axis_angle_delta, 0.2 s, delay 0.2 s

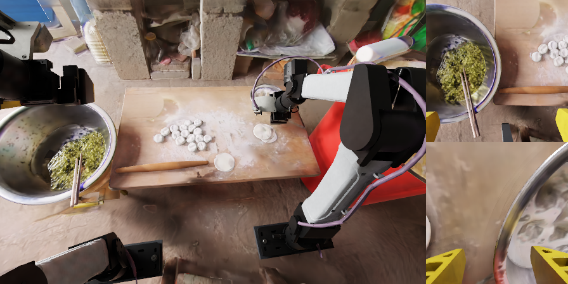R 424 -291 34, 40 -4 -92, 91 -9 40, 52. L 273 272 314, 44 -1 -90, 1 -100 1, 94. Camera -10 39 601, 49 -13 -86, -13 -99 7

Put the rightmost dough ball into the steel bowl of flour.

right position: -1.5 2.8 5.8; rotation: 0.09 0.72 0.69 0.6; gripper: 5.2
left position: 0.0 0.0 0.0; gripper: 9.4
